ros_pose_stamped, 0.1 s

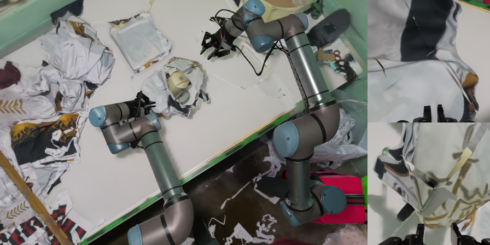R 826 -176 250, 4 61 -79, 79 47 40, 36. L 773 144 175, -5 -68 -73, -78 48 -39, 10. Camera 466 179 1518, 12 -8 -99, -53 -85 1
right_pose: {position: {x: 0.8264, y: -0.1759, z: 0.2500}, orientation: {x: -0.421, y: -0.847, z: -0.300, w: 0.126}}
right_gripper: {position: 0.0362}
left_pose: {position: {x: 0.7731, y: 0.1440, z: 0.1749}, orientation: {x: 0.396, y: -0.842, z: 0.319, w: 0.182}}
left_gripper: {position: 0.0095}

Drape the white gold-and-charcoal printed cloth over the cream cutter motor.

right_pose: {position: {x: 0.8241, y: -0.2030, z: 0.2842}, orientation: {x: -0.421, y: -0.847, z: -0.299, w: 0.125}}
right_gripper: {position: 0.0359}
left_pose: {position: {x: 0.7732, y: 0.1439, z: 0.1750}, orientation: {x: 0.396, y: -0.842, z: 0.319, w: 0.182}}
left_gripper: {position: 0.0000}
